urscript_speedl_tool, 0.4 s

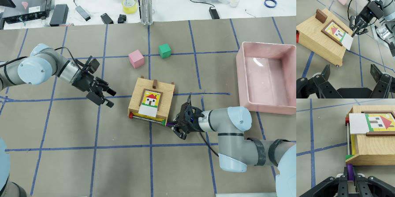R 70 780 223, -63 76 16, 24 0 97, 15. L -166 676 300, 75 57 -33, 8 -58 -81, 88. Camera 801, -4 91 41, 100 4 0

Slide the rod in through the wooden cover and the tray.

speedl(in_tool([0.000, 0.000, 0.000, 0.00, 0.00, 0.00]), a=5) # right
rq_move(164) # right
speedl(in_tool([-0.001, -0.001, -0.002, 0.00, 0.00, 0.00]), a=5) # left
rq_move(1) # left
